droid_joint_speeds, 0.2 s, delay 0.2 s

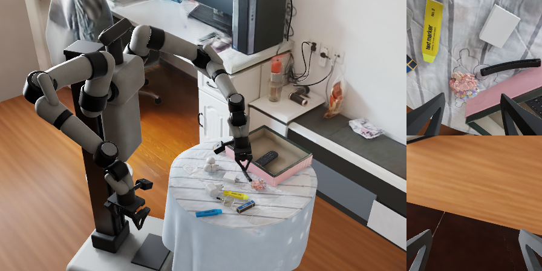R joints -75 102 -90 -109 3 8 -58, 247 -453 179, -1 0 -100, 98 -22 -1, 89. L joints -60 28 -67 -86 -38 -17 -70, 488 43 113, 14 2 -99, -37 93 -3, 59. Camera 846 -1387 1249, -29 77 -56, 94 35 0

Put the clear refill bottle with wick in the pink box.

[0.00, 0.00, 0.00, 0.00, 0.00, 0.00, 0.00, 0.01, 0.01, -0.36, -0.07, 0.15, -0.28, -0.32, 0.07, 0.34]
